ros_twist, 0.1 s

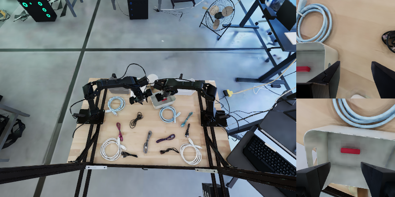R 173 -116 75, 18 -3 -98, -44 89 -10, 61. L 88 58 131, -32 -41 -85, -33 89 -31, 38. Camera -301 17 1027, 43 1 -90, 2 -100 -1

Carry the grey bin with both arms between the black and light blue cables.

right_twist: {linear: {x: 0.005, y: -0.040, z: 0.078}, angular: {x: 0.15, y: -0.06, z: -0.05}}
right_gripper: {position: 0.062}
left_twist: {linear: {x: 0.021, y: -0.049, z: -0.001}, angular: {x: 0.08, y: 0.04, z: 0.00}}
left_gripper: {position: 0.038}
